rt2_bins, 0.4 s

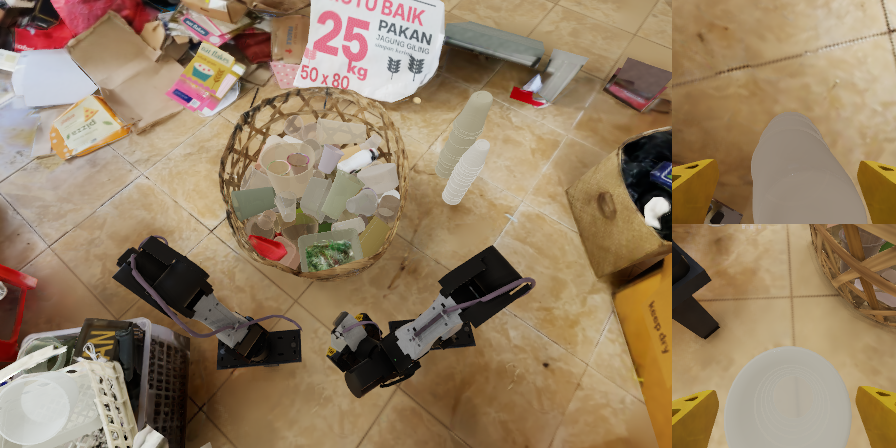R 13 4 201, 51 53 -68, 71 -70 -1, 83. L 226 484 165, 37 24 -90, 54 -84 0, 83. Camera -168 29 1166, 47 -3 -88, -8 -100 -1

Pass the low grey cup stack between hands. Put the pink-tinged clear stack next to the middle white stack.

0 128 128 127 128 128 129 46 127 129 127 128 129 129 44
